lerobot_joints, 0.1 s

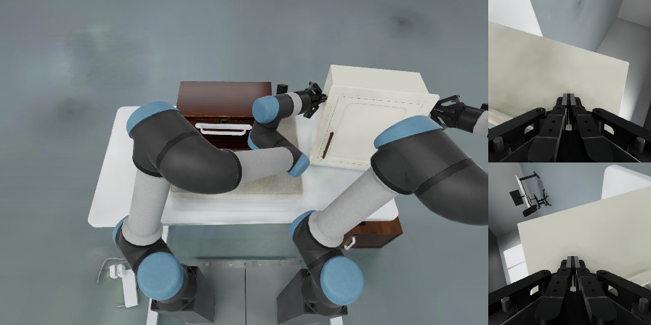R joints -246 -69 84 -68 -26 -18, 550 -597 316, 70 62 -36, -49 6 -87, 1. L joints -228 -63 102 -198 -96 -110, 589 -243 308, 55 -76 -36, 50 -6 87, 1. Camera -146 23 1050, 53 1 -85, 2 -100 1
{"right_j1.pos": -245.7, "right_j2.pos": -69.0, "right_j3.pos": 83.9, "right_j4.pos": -67.9, "right_j5.pos": -26.4, "right_j6.pos": -18.5, "right_grip.pos": 2, "left_j1.pos": -228.1, "left_j2.pos": -63.5, "left_j3.pos": 102.4, "left_j4.pos": -197.6, "left_j5.pos": -95.6, "left_j6.pos": -109.6, "left_grip.pos": 1}

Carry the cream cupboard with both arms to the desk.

{"right_j1.pos": -245.6, "right_j2.pos": -69.0, "right_j3.pos": 84.2, "right_j4.pos": -67.8, "right_j5.pos": -26.5, "right_j6.pos": -18.6, "right_grip.pos": 1, "left_j1.pos": -228.3, "left_j2.pos": -63.4, "left_j3.pos": 102.4, "left_j4.pos": -197.9, "left_j5.pos": -96.1, "left_j6.pos": -109.5, "left_grip.pos": 0}
